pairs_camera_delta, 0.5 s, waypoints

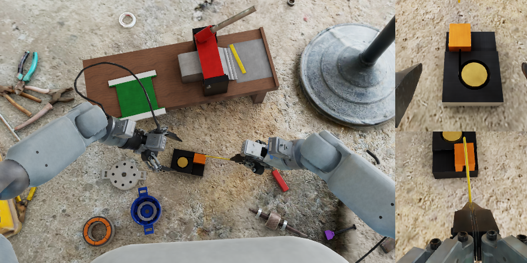R 101 82 1135, -64 11 76, 17 -94 28, 2. L -57 71 1148, 74 32 60, -17 94 -29, 89. Camera 1197, 0 -29 -96

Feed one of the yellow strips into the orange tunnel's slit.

R: position x=+8 y=+9 z=+20 rotation rx=-0.1 ry=+0.1 rz=+0.0 grip=-2 | L: position x=+1 y=+1 z=+1 rotation rx=+0.0 ry=+0.1 rz=+0.1 grip=+1
